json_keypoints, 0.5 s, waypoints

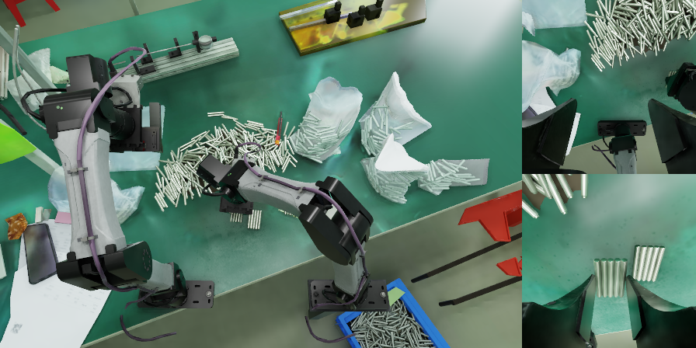R 226 72 56, 30 5 -95, -9 -99 -8, 36. L 280 274 310, 48 -1 -88, -1 -100 1, 87. Camera -105 -15 913, 46 2 -89, 1 -100 -2
{"right": {"points": [190.4, 66.7, 170.3, 228.4, 100.1, 57.9, 223.4, 44.3, 53.7]}, "left": {"points": [222.6, 275.2, 415.3, 279.0, 220.3, 310.1, 280.3, 327.3, 309.4]}}

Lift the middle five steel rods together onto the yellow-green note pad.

{"right": {"points": [212.7, -101.8, 180.5, 252.0, -79.1, 66.7, 244.3, -128.4, 65.1]}, "left": {"points": [222.4, 275.2, 415.4, 278.9, 220.2, 310.3, 280.2, 327.2, 309.5]}}
